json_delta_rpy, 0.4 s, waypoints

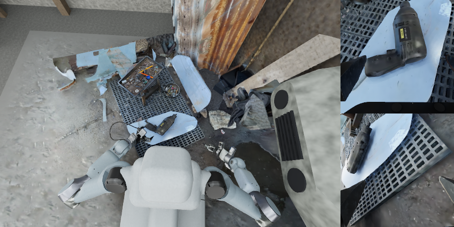R 275 -310 133, 56 61 -57, 7 -72 -70, 101. L 335 155 205, 56 -50 -66, -67 -74 -1, 101. Camera 22 -4 1501, 34 0 -94, 5 -100 2

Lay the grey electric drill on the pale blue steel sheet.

{"done": true}
